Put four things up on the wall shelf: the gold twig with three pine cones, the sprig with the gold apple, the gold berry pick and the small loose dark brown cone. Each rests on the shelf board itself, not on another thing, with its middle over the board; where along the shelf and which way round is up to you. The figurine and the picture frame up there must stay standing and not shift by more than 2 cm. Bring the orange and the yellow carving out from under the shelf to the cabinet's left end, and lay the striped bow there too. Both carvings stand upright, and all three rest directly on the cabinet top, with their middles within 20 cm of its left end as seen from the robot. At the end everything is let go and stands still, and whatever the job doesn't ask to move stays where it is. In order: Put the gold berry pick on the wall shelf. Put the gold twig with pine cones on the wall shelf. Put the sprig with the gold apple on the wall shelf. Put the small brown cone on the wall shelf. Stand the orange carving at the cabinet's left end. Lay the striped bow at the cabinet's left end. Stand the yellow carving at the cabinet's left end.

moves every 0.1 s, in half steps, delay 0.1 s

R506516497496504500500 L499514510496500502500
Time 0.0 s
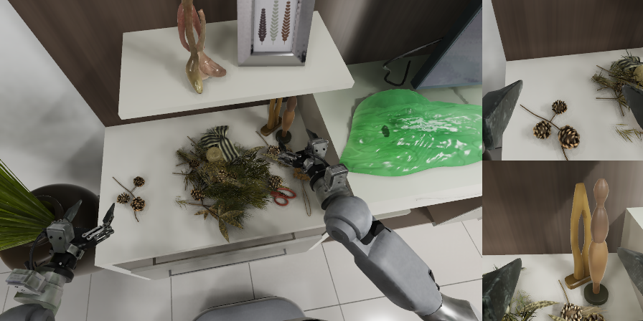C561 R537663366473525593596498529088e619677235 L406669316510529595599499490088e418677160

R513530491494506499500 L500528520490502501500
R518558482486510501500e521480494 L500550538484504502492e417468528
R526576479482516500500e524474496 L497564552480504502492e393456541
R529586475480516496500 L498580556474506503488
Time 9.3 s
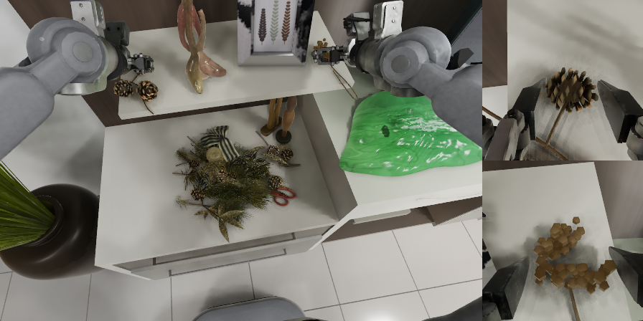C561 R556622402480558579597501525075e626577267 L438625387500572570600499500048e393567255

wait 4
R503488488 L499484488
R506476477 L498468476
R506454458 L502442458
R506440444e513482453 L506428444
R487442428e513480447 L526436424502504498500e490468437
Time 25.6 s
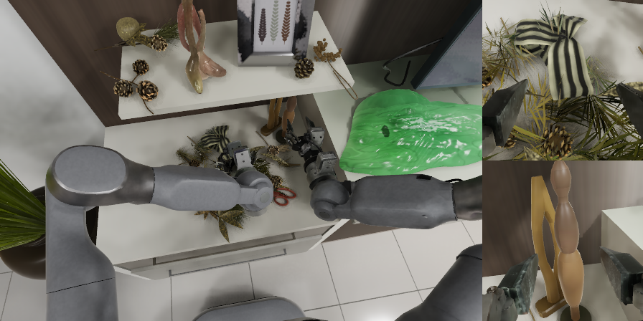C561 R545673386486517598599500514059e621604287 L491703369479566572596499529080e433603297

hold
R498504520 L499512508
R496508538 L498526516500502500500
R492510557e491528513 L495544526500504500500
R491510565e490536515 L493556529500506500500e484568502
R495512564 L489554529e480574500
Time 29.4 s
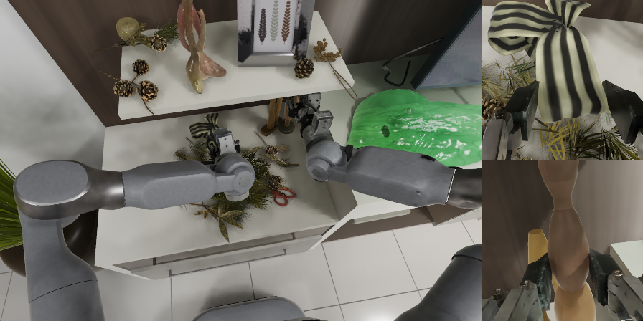C561 R543660406486517598599500514034e622608287 L481697377482565573597499525056e416610292

R505500448 L409502501500510500490
R511502435498494500490 L389502501500508502490
R508500424498494500490 L394502499500508502490
R512500421500494500490 L393502501500508502490e411514429
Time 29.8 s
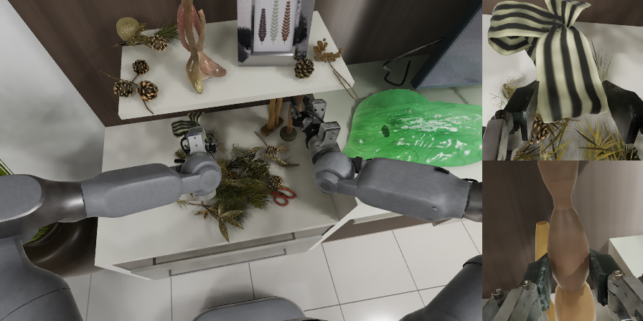C561 R544659396483517597598500517034e628608280 L462697378486565574598499520056e401608283

R508500420500494500490e543522434 L389502501498508502490e413522423
R510502421498494500490e541524430 L394506499498508498490
R510502421498494502490 L395502501500508498490
R502496422498492502490 L390506499500508500490
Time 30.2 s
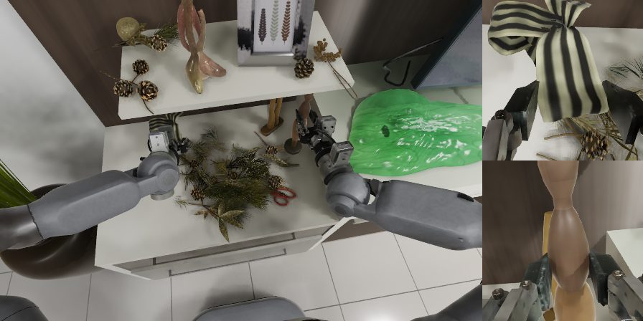C561 R546658381479517596598499521034e636611267 L441697379491565575599499513056e385610268

R496492421498492500490 L387508503500508502490
R479476431500490500490 L385522500e457524431
R466468440500488500490 L388532499500504500490e464534438
R452458455500486500490 L398554492
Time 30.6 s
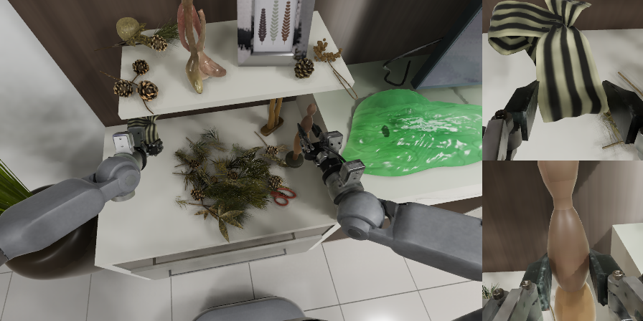C561 R544655367473518595596500527034e641613255 L419699379495565576600499507056e375611255

R445452466500486502490 L403564490
R446454474502486502490 L425576488
R452458479502488500490 L435578487
R465472484500492500490 L463564492e498534496
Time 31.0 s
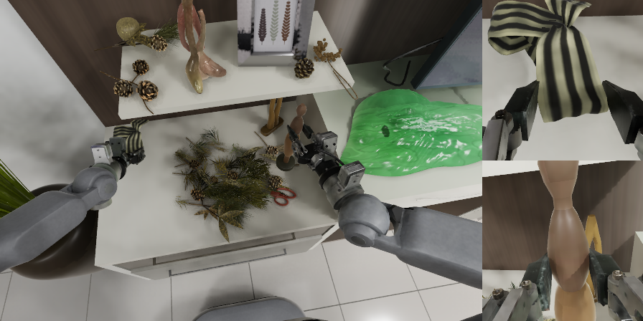C561 R535647361465518592593500536034e641613253 L403710378496565576600498506056e372616248

R473476487502492500490 L481550494e502532500
R485490492 L498526498500500500525
R494498497 L500510500500500500525
L502502502500500500522
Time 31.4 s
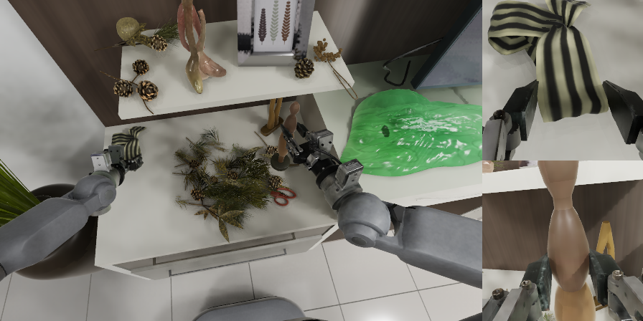C561 R530643360461517590592500540034e641613253 L399718377495565576600499507065e372620248

L502502502500500500509
hold
hold
hold
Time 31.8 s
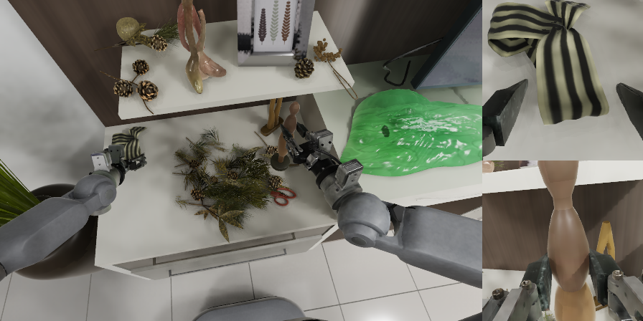C561 R530643359461517590592500540034e641612254 L399718377495565576600499507080e372620247

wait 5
R481500494500498500490 L501490490
R459500492500494500490 L502482482
R419502484498486500490 L503464466
R398504479498482500490 L506454456
R382500478500480500490 L509448449
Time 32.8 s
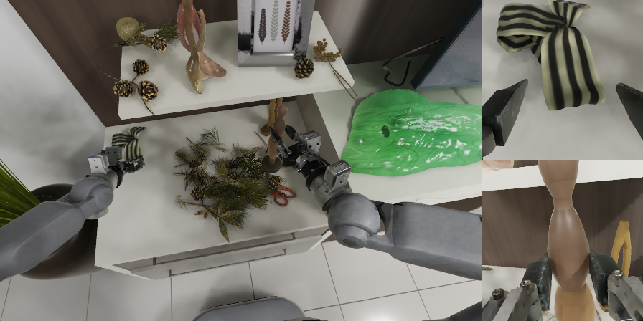C561 R520644357456517588589500545034e637610263 L399714373495566575600499508080e370619243

R380502478500480500490 L514446445
R378502477500480498490e438504594 L514448439502504500500
R380504478500480498490e435516588 L515448435504506500500e482500416
R380504478500480502490 L516454425504506498500e485506406
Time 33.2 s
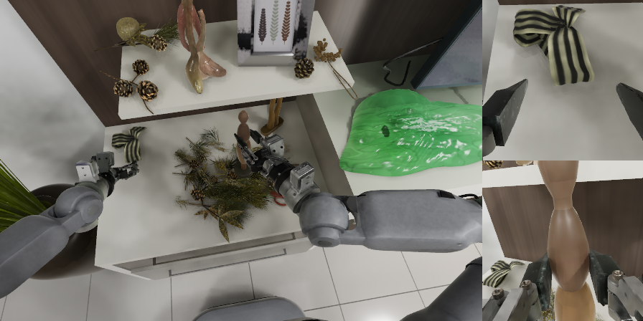C561 R496644353444518581583499556034e626607282 L399704362495565576600499507080e367616229

R382504478500480502490 L516458421504506498500
R381502480500480500490 L518460419502506498500
R381500480500480500490 L518456421504506498500
R379502480500480500490e419526560 L516454423506506499500
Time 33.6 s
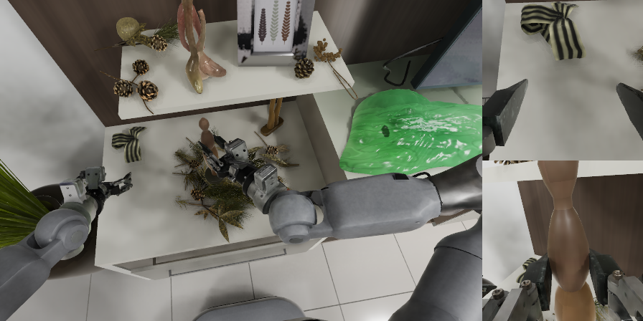C561 R472645348434517573574500567034e611609297 L400696346498563577600499504080e365616210

R381504482500482500490e418534554 L514460421506508499500
R383510488500484502490 L510460421506508499500
R380516492500484500490 L506462418506508499500
R383526502500486500490 L504462420508508501500
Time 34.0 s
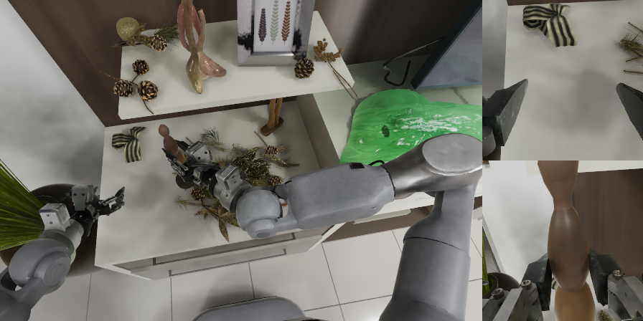C561 R449646344425517564565500576034e594614308 L401689330502560580600498499080e369616188

R386532510500486500490e410544531 L502464420508508501500e550478386
R391544519500490500490e413556523 L502468418508508499500e559466391
R397552528498494500490 L497470415508508499500
R398558530498494500490 L495472415508510499500
